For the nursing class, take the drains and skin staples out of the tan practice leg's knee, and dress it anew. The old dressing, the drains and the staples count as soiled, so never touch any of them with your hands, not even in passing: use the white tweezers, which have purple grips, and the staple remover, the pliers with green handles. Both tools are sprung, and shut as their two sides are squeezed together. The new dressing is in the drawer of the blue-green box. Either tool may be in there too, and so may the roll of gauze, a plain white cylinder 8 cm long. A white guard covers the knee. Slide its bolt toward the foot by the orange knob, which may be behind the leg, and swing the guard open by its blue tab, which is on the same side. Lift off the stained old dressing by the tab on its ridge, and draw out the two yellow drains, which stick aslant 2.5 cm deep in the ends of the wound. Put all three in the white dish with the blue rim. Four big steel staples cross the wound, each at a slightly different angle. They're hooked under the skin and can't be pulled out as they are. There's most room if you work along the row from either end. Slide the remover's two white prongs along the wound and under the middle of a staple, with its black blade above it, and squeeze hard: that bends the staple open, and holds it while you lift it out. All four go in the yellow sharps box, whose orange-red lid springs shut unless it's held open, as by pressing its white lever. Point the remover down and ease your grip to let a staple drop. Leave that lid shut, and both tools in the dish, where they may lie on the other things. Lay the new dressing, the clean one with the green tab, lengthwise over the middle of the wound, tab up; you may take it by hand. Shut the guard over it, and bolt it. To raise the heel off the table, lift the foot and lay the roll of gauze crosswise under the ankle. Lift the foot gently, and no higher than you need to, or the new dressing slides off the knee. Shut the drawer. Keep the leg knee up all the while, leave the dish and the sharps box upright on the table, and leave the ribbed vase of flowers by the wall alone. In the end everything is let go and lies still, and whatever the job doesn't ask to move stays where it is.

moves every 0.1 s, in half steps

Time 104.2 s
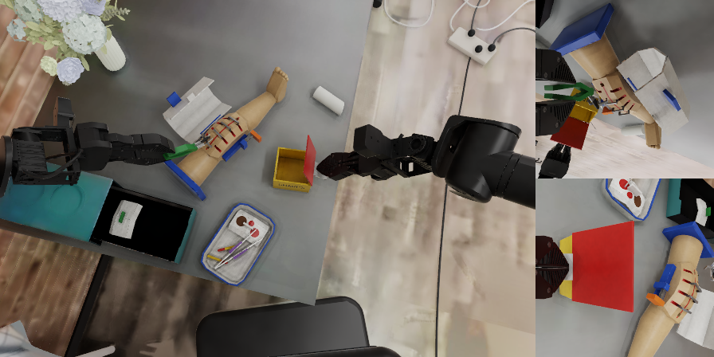C573 R531711320436577509514500599000e628618261 L449685321577560519554421531020e394612239

R501504496
R501504496
R501504498
R501504498
R501504496
R501504496
R501504498
R501504498
R501504496
R501504496
R501504498
R501504498
R501504496 L503500499499502502490e503498503
R501504496 L511502494500506504490e504494506
R501504498 L525504486503514510490e509490510
R501504498 L538508478506524513490e514486514
R501504496 L549508474509530516490e518482520
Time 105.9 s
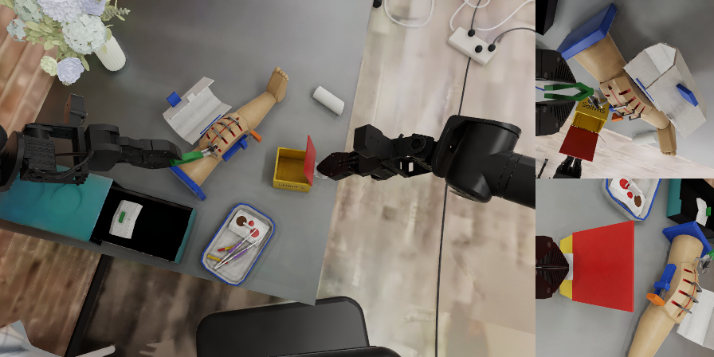C573 R532711320436577509514500599000e628618261 L453687317574566512563426522020e396610241

R501504496 L554504472512536520490e521476519
R501504498 L554506467514542525490e524472522
R501504498 L554504465518546526490e527470523
R501504496 L552504466521552529490e530466522
R501504496 L548504471524556531490e534464524
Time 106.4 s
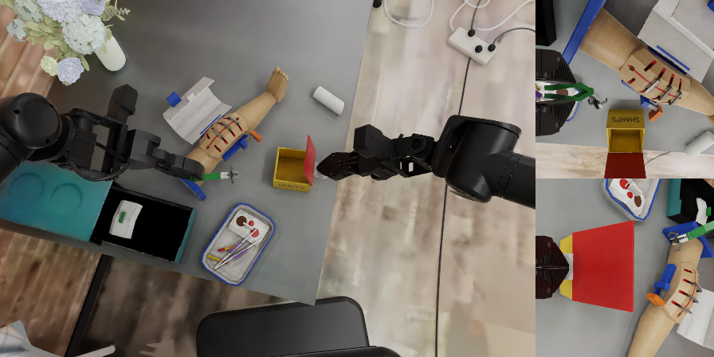C573 R532711320436577509514500599000e628618261 L464691309556583496581444483020e402602246

R501504498 L545500477526558532490e538462523
R501504498 L539498483529560535490e540460520
R501504496 L536492490532562534490e540458518
R501504496 L537486499535564533490e542456514
R501504498 L538480506536564533490e544456513
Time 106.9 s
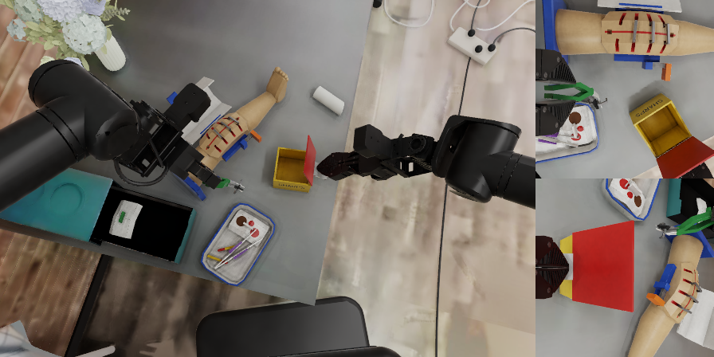C573 R532711320436577509514500599000e628618261 L471690307525597500569483429020e412592250

R501504498 L542474512536564533490e545458511
R501504496 L545468515537564532490e546460509
R501504496 L551464518536564529490e543460504
R501504498 L556462517535562526490e544462502
R501504498 L561460515533558526490e542466501
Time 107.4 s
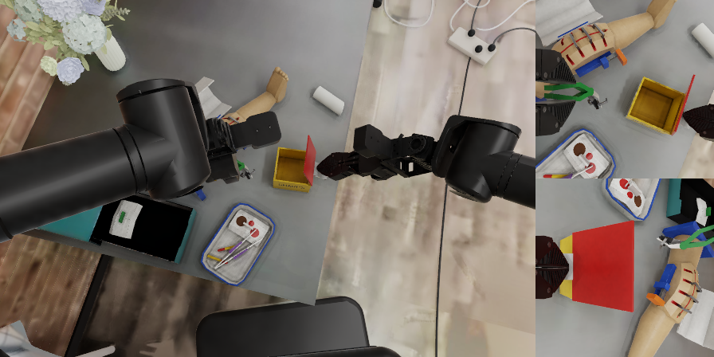C573 R532711320436577509514500599000e628618261 L482682313504597526520524405020e423583252

R501504496 L561460509532552523490e539470500
R501504496 L562462505529548520490e535472499
R501504498 L559466503525544518490e533476498
R501504498 L554472499520538514490e529480498
R501504496 L545478496515530510490e522484498
